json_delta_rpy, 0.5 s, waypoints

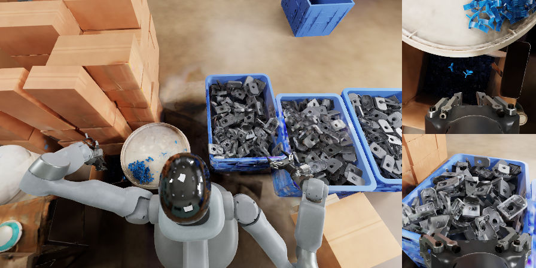R 305 -459 547, 76 30 -58, 37 -93 1, 97. L 255 573 401, 0 0 -100, -94 -34 0, 26. Camera -47 -39 1570, 42 0 -91, 1 -100 0

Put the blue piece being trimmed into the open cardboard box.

{"left": {"position": {"x": -1.9, "y": -0.9, "z": -0.8}, "rotation": {"roll": -0.1, "pitch": 0.1, "yaw": 0.1}, "grip": 0.28}}
